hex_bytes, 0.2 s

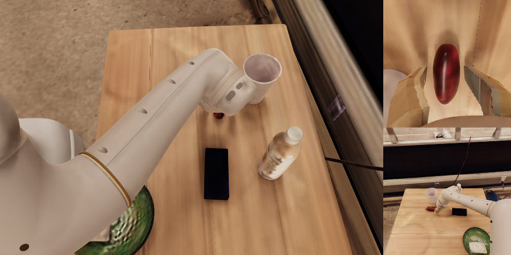R 69 655 418, 3 93 37, -100 1 4, 81. Camera 680, -1 89 46, 100 1 0

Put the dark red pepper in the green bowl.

7FE80380F8008008009DA
